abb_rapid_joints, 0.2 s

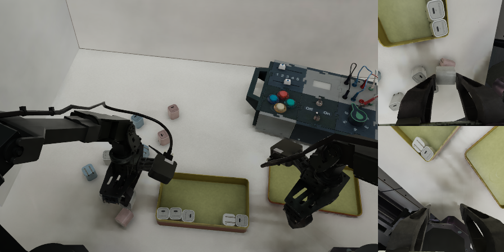R joints 27 -20 59 10 57 -16, 130 -188 146, -16 10 -98, 60 -78 -18, 52. L joints -26 4 46 -4 52 79, 198 189 92, -24 5 -97, -95 22 24, 34. Camera -110 44 820, 57 0 -82, 0 -100 0
T_ROB_R: MoveAbsJ [27.1,-19.9,58.5,10.0,56.6,-16.1], vmax, fine, tool0;
T_ROB_R: g_MoveTo 52.4;
T_ROB_L: MoveAbsJ [-25.7,4.3,46.3,-4.3,52.2,79.4], vmax, fine, tool0;
T_ROB_L: g_MoveTo 33.7;

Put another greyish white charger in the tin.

T_ROB_R: MoveAbsJ [22.4,-24.3,62.1,7.7,56.7,-11.7], vmax, fine, tool0;
T_ROB_R: g_MoveTo 51.9;
T_ROB_L: MoveAbsJ [-31.9,7.7,41.2,-7.0,54.9,74.3], vmax, fine, tool0;
T_ROB_L: g_MoveTo 19.9;
